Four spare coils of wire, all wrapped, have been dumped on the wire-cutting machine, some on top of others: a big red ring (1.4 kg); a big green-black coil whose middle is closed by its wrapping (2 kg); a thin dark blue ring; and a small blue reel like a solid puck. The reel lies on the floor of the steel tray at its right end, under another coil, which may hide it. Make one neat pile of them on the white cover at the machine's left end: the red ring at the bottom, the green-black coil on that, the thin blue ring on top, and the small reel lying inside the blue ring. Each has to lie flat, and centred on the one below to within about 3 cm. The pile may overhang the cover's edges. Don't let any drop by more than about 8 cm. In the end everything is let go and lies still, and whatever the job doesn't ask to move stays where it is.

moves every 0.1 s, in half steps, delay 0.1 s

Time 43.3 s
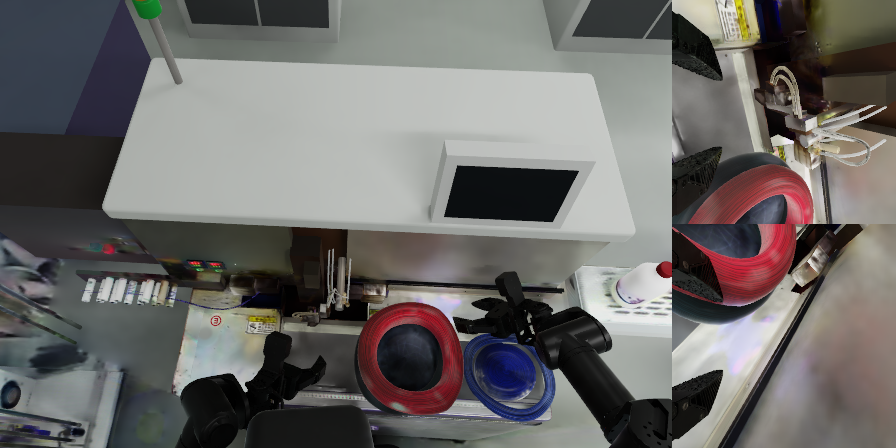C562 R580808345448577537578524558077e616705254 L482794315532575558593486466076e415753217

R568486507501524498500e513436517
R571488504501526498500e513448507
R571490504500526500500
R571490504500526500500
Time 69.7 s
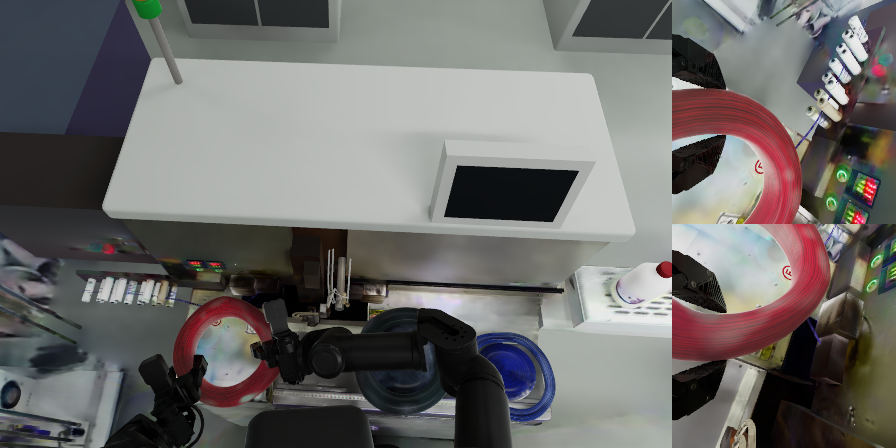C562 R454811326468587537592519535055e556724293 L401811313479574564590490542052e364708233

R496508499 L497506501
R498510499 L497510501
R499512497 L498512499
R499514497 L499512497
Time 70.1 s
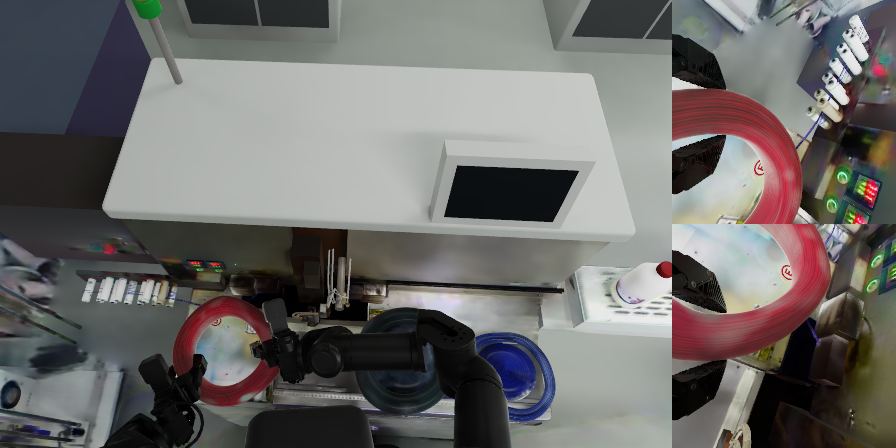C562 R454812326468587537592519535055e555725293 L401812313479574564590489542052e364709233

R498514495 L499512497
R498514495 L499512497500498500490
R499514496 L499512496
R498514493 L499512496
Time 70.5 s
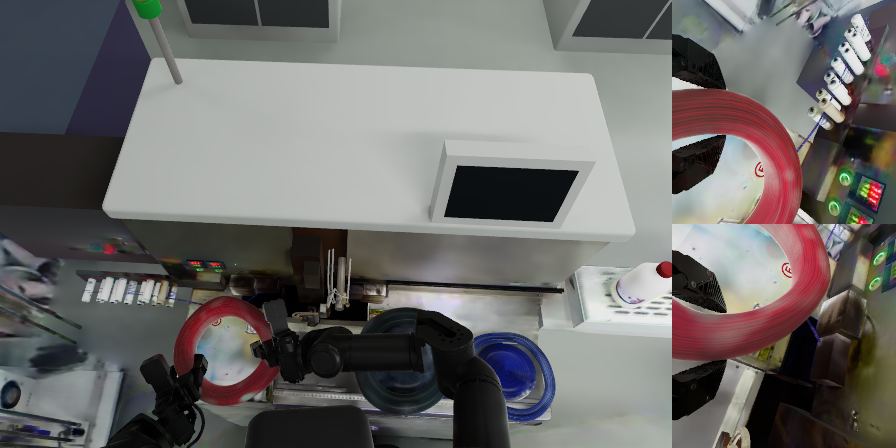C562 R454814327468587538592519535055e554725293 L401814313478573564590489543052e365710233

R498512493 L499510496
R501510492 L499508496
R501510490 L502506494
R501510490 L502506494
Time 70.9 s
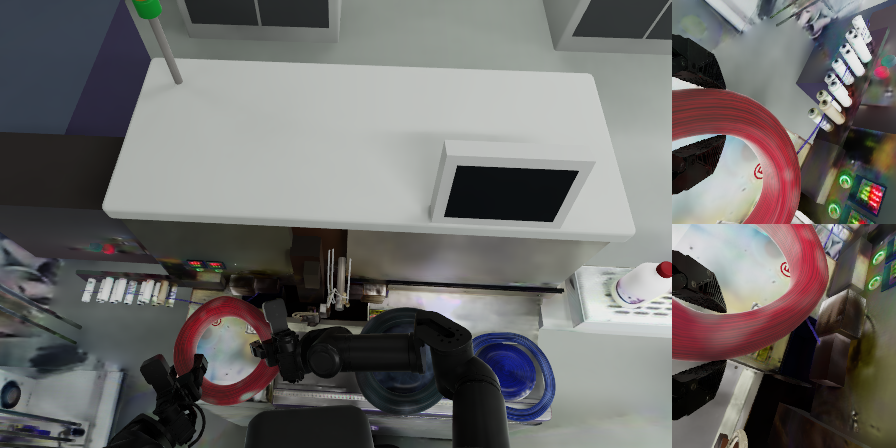C562 R453814327467587538592519535055e554725293 L401814314478573565590489543052e365711233

R501510490 L502506494
R501510490 L502506494
R501510490 L502506494
R501508492 L502504494
R501508492 L502504494
R501508490498498499518 L502504494498500499529
R501508490498498499518 L502504494498500499529
R503508492498500499516 L501504496497500501526
R508508496499500497508 L499502497499500502513
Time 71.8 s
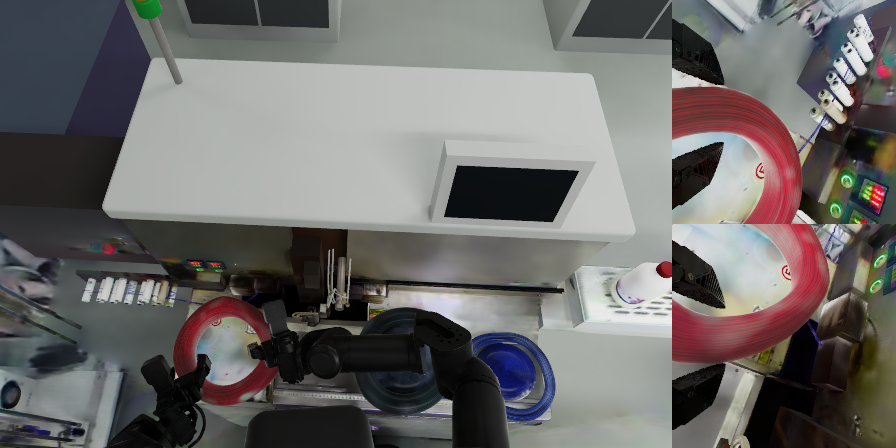C562 R453814326466586537591520536067e554726292 L401815313478573564590489543072e365711233

R507506498
R504504499
R504502501
hold
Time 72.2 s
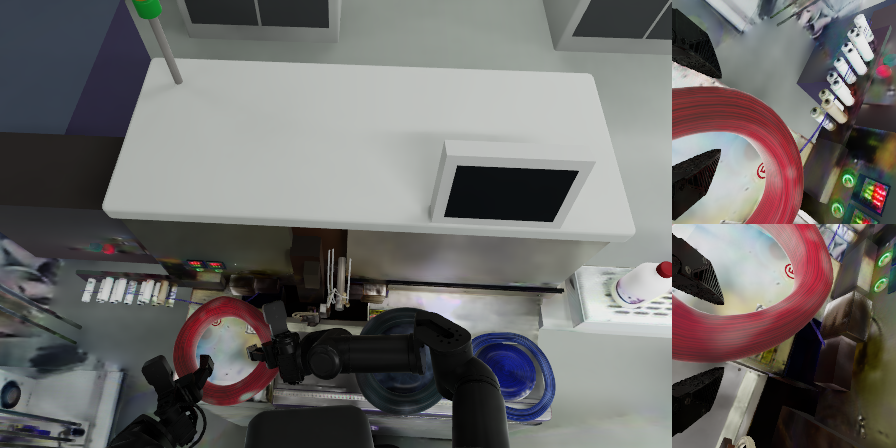C562 R453815326467587537591520536072e554725292 L401815313478573564590490543080e365710233

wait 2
R504472495 L498472493
R505444487 L498446487
R505422487 L505430487499502496500
R511418487501502503500 L511428487498504493500
R517442493 L511450493501506492500
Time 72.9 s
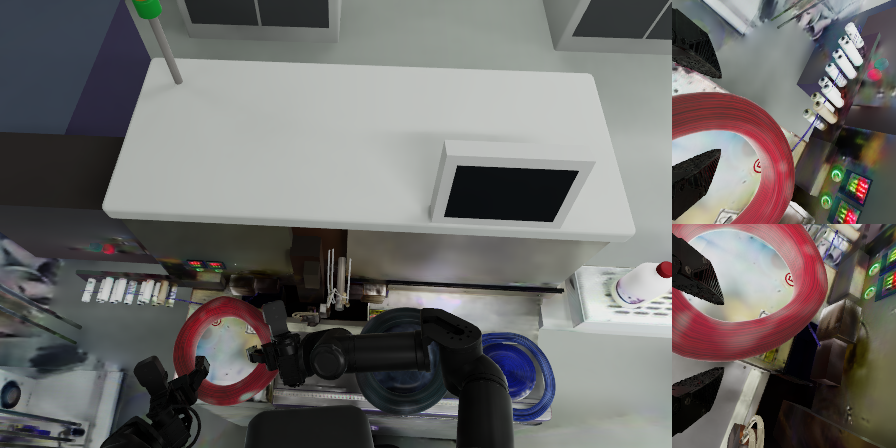C562 R455805322468587537592519535072e558723294 L401805310479574563590489542080e362703232

R518464498501504503500 L513472498501506492500
R523478500 L511486498499504491500
R520478497500504500500 L515486501499506491500
R522478497 L512484502499506491500
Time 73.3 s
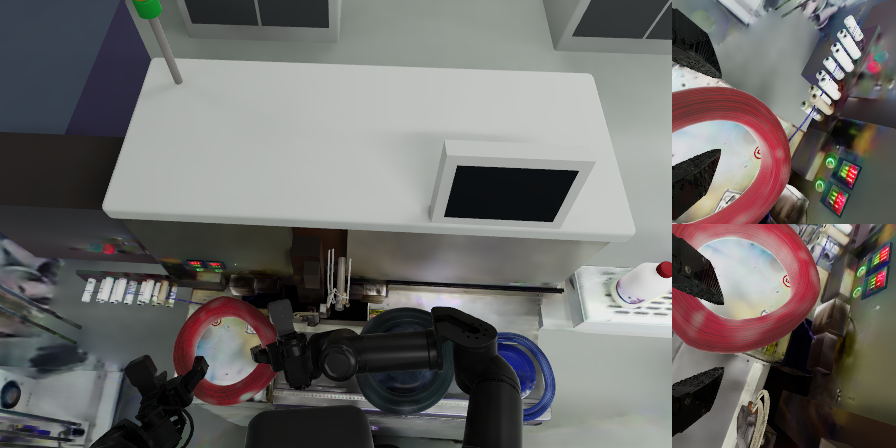C562 R460798321469587538592519533072e564721294 L404800309486576564590483539080e360695231

R520476498502504501500 L512484502499506491500
R521476501 L512484502500506494500
R513480500 L509486503499504496500
R516482502501502503500 L509490503500504494500
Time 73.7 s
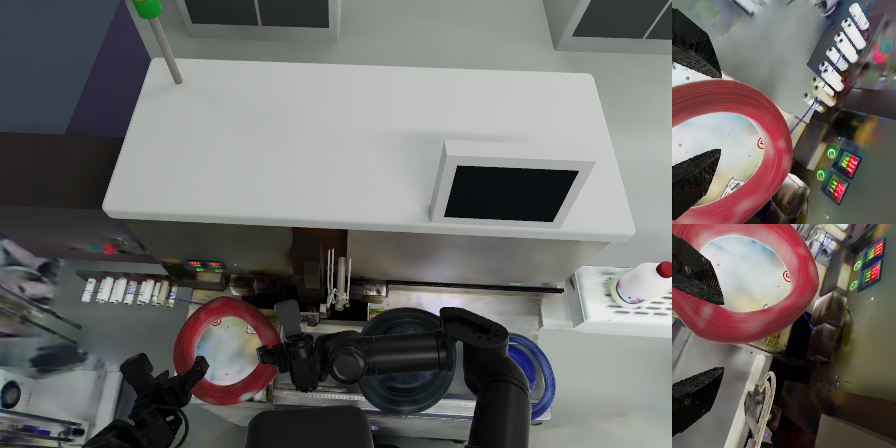C562 R464795320470587538593518532072e568720293 L406797309493577563591479536080e360690231

R520480498501504503500 L511490504501506492500
R523480500 L510490501499506491500
R522480497502504501500 L511488504500504494500
R525480500 L511488504500504494500
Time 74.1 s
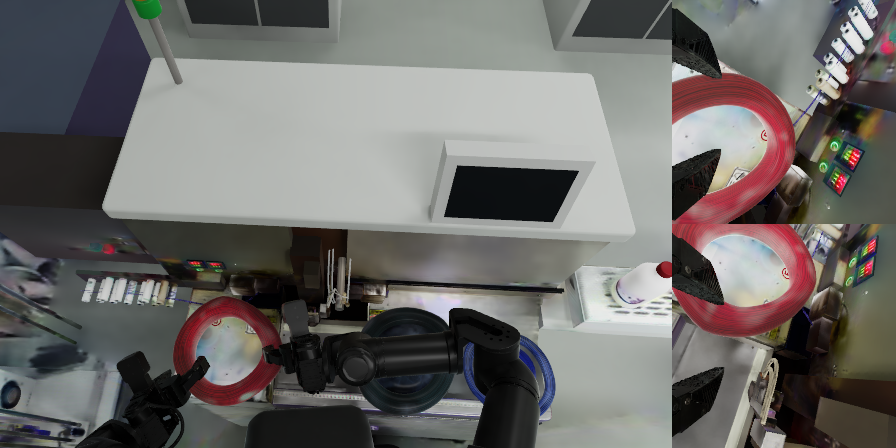C562 R468792319471587539594518530072e572719292 L408796309499578563591474534080e359687231

R522478499502504501500 L514490503499506491500
R523478500 L509490503501506492500
R520480498499504502500 L511490504500504494500
R523480500 L512492502498504493500
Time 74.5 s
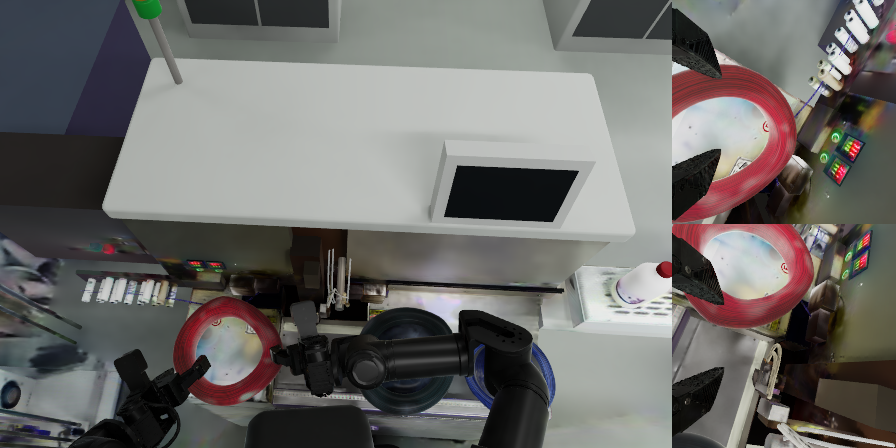C562 R474788318472587540595518527072e577718291 L410795309506578562590469531080e359683231

R523480500502504501500 L513488505501506492500
R523480500 L509488503501506492500
R522480499502504501500 L510490501498506493500
R523478500 L511490504500506494500
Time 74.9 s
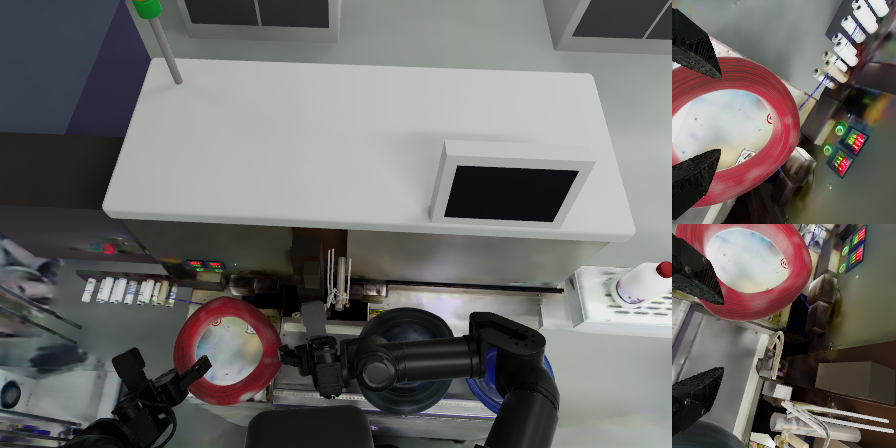C562 R478785318473587541595517526072e581716290 L412794309512578561589464528080e359681230

R522478499502504501500 L513488505501504492500
R523478500e522478499 L510490501499504491500
R521480501502504501500e519476500 L509490503500506494500
R523482500 L509490505500506494500
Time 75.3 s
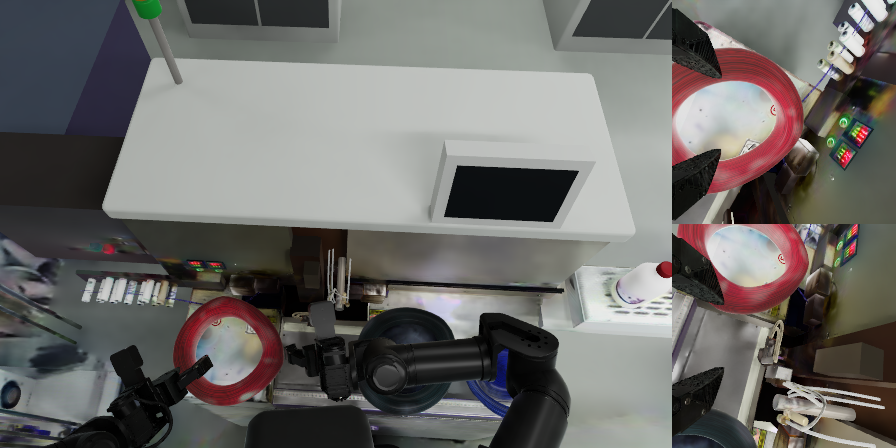C562 R483782317474587542596517523072e585714289 L415792309519578560588459525080e359679230

R524484498502504501500 L509492503498504493500
R527484497 L507490505500504494500
R525482496500504500500 L509490503501506492500
R524482498 L509490503500506494500
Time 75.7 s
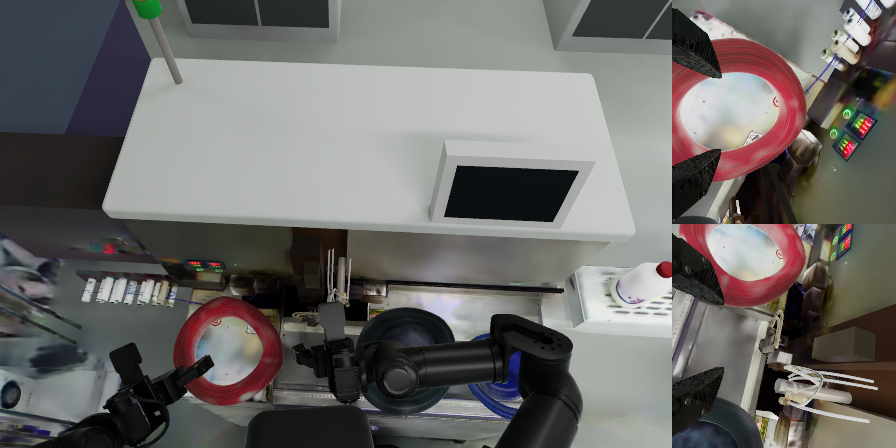C562 R489779316476587543596517521072e590711287 L417791309526577558586454522080e359677230

R523480500502504501500 L507490505500504494500
R525480500e523474495 L509490503499504491500
R522482499502504501500e520474497 L508492503498504493500
R525486500 L507490505500506494500
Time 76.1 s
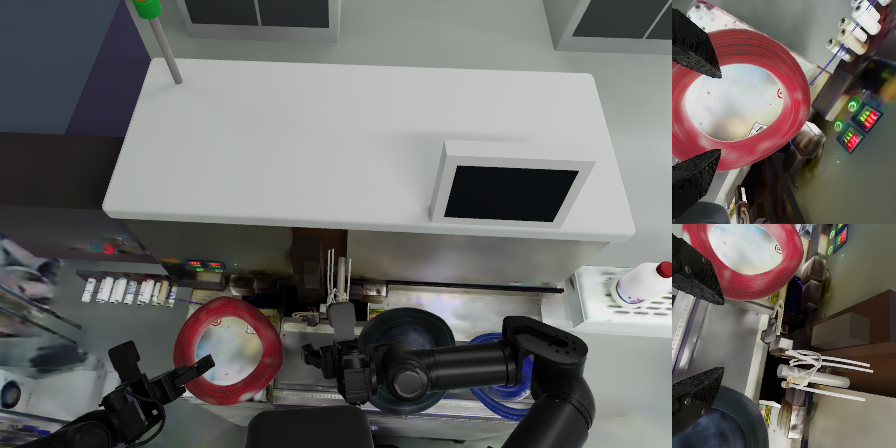C562 R493776316477587544597517518072e594708285 L419789309531576557584450521080e360675230

R526490499502504501500 L509490503500506494500
R530494500 L507492505500504494500
R529494497502504501500 L511490504501504492500
R531494496 L509490503501504492500
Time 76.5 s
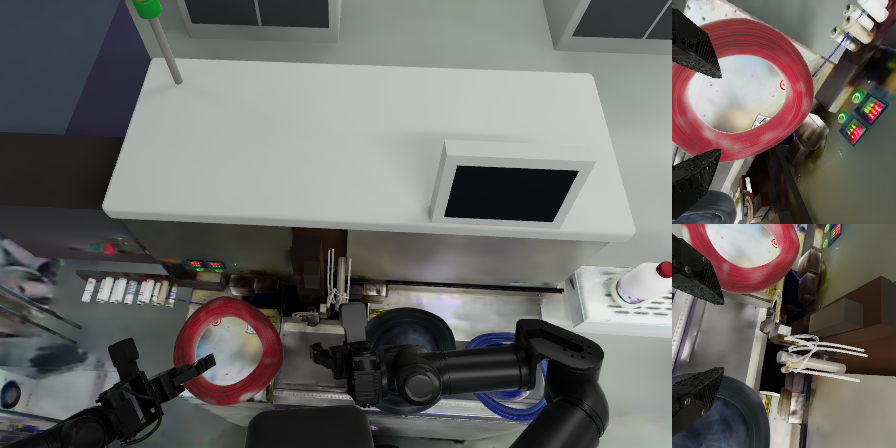C562 R498774316478586546597516516072e598705283 L421788309537575555582446518080e360674230

R529496495500504500500 L508490503498506493500
R530496498e522480486 L508492503498506493500
R525494496500504500500e519480488 L506490506500504494500
R526496499 L508492503500504494500
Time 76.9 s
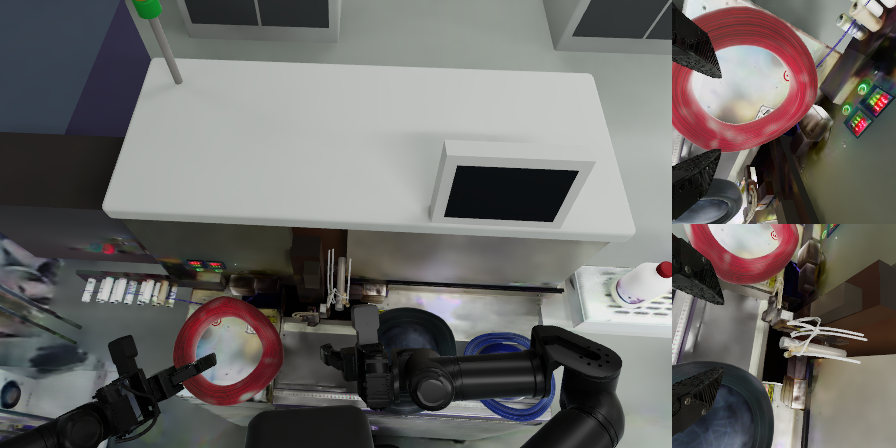C562 R504774315479586546598516514072e603703279 L423787309543573553579441516080e360674230

R526502499502504501500 L509490503501504492500
R530504500 L509492503501504492500
R529506497500504500500 L509492503500506494500
R530506498 L511490504498506493500
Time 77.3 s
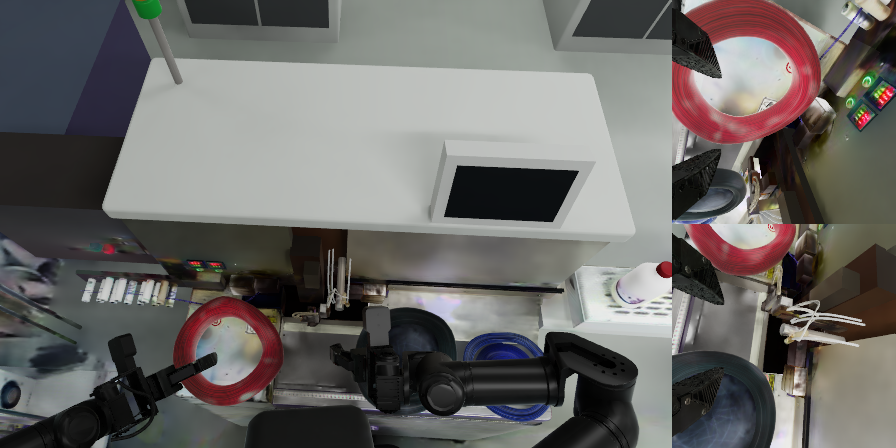C562 R510774315480586547598516511072e607700275 L425785309549571551577437514080e360674230

R529506497502504501500 L511490506499504491500
R530506498 L511490506501504492500
R525506494500504500500 L510492501500504494500
R527506497 L512490502500506494500
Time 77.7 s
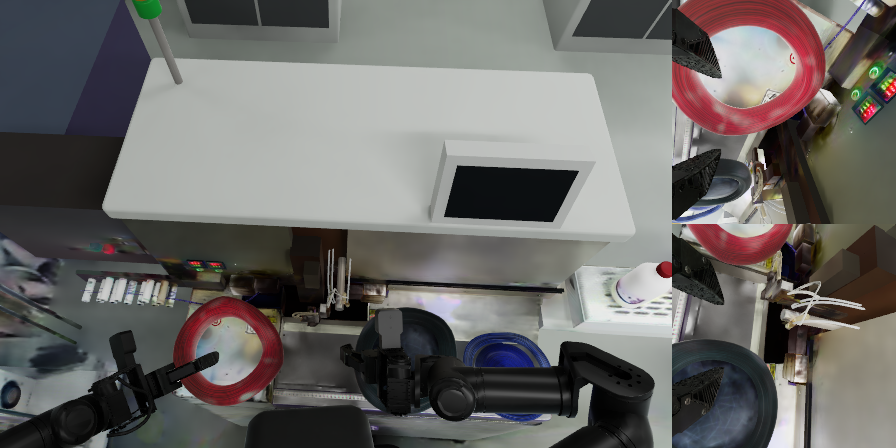C562 R516775314482586548598516509072e610699270 L427784309554568549574433512080e360674230

R527508497500504500500 L512490502499506491500
R530508498 L511490506499504491500
R529508497500504500500 L511490506501504492500
R529506497 L513490505501506492500
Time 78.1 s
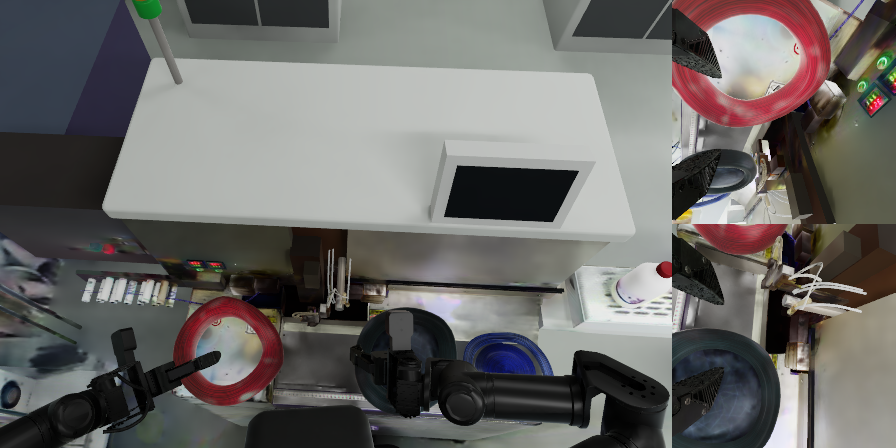C562 R521777314483586549599515507072e613697266 L429782309560566546570429510080e360675231

R527506497500504500500 L512492502499506491500
R529506497 L511490504501504492500
R527506497502502501500 L509490503500504494500
R529508497502504501500 L516496502
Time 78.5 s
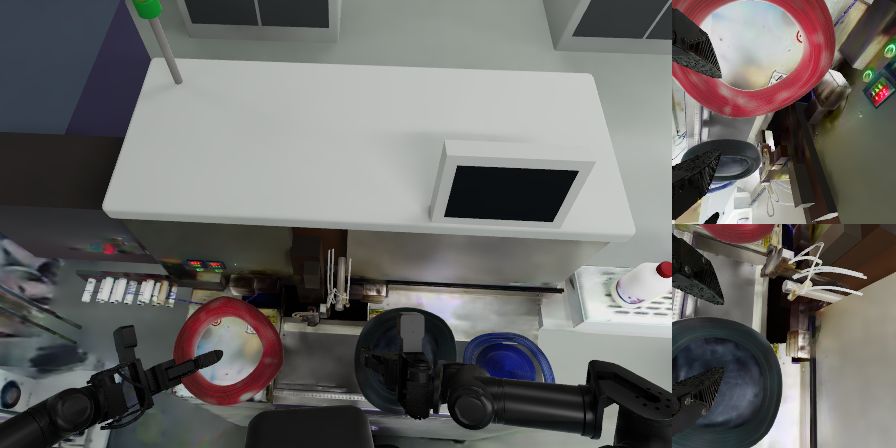C562 R528778314485585550599515504072e616695260 L432781309565562543566425508080e359677231

R527508495 L520500505
R529508497 L524502504
R529506497500504500500 L525502502
R530508498 L525500502
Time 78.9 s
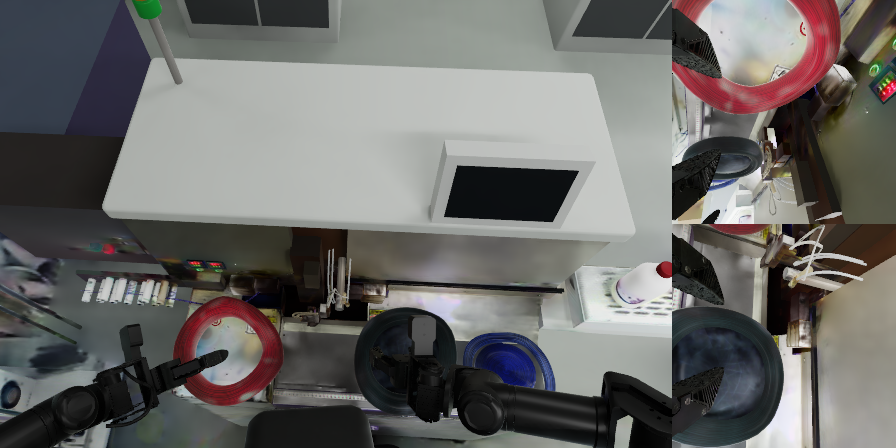C562 R533780313485585550599515503072e618693255 L435782309565562543566425508080e359679232

R528508499500504500500 L523502502501502498500
R532508499501504498500 L523502502
R528508499 L521502501
R529508497502504501500 L523502502
